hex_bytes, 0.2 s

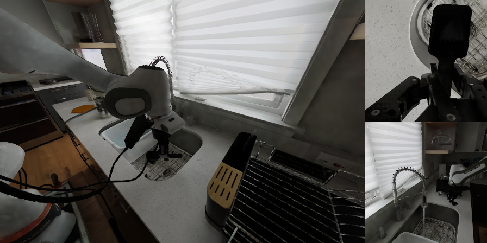R -76 384 354, 2 100 1, -7 -1 100, 21. Camera 479, -1 52 85, 100 2 0

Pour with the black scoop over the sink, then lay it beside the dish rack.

7DF9167F680180A789FFF
